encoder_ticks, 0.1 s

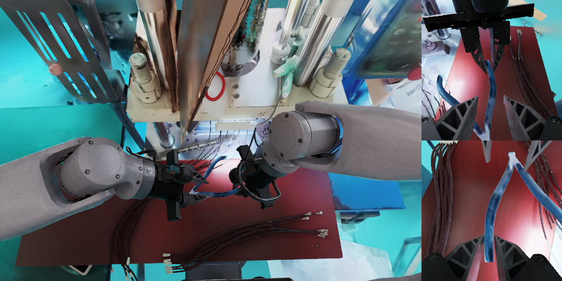R joints -154 36 143 -128 51 31 44, 257 -57 81, -12 39 -91, 96 30 0, 11. L joints 3 -15 9 -138 -62 34 -27, 249 21 119, 5 -71 -70, -100 -6 0, 30. Camera 96 10 692, 43 -1 -90, -3 -100 0
300,2456,3675,595,2627,2401,2543,11,2078,1873,2146,478,1343,2433,1738,30

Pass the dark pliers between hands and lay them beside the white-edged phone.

300,2456,3675,595,2627,2401,2543,0,2088,1848,2154,495,1361,2419,1732,30
